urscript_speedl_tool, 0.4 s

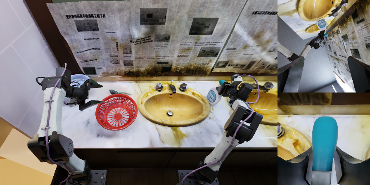R 595 728 665, -9 24 97, 99 7 8, 35. L -198 561 461, 63 69 35, -18 -31 93, 86. Camera 888, 1 76 65, 100 -1 0

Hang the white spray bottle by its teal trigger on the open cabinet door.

speedl(in_tool([0.187, -0.157, -0.023, 0.34, 0.23, -0.30]), a=5) # right
rq_move(255) # right
speedl(in_tool([0.000, 0.000, 0.000, 0.00, 0.00, 0.00]), a=5) # left
rq_move(0) # left
